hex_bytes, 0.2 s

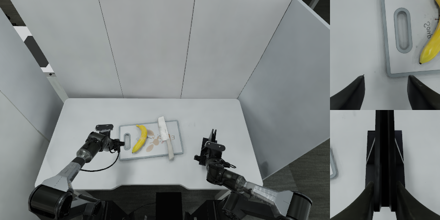R 232 881 346, 17 78 60, 97 -2 -24, 20. L -248 894 401, 1 95 32, 100 -3 5, 49. Camera 1050, 1 82 57, 100 -2 0

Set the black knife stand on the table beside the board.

7F369F7D689A80676FFFF8066957C980283A752807
